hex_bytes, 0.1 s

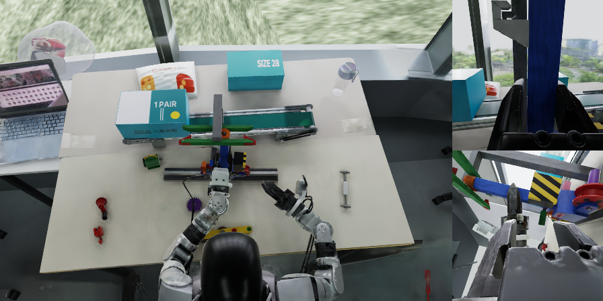R 103 934 343, -78 -18 60, -2 97 25, 38. L -18 872 438, 9 -25 96, 100 1 -9, 24. Camera 1063, -1 90 45, 100 2 0

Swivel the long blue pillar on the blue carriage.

8008008008008008008887FE7E18038B1809833FFF
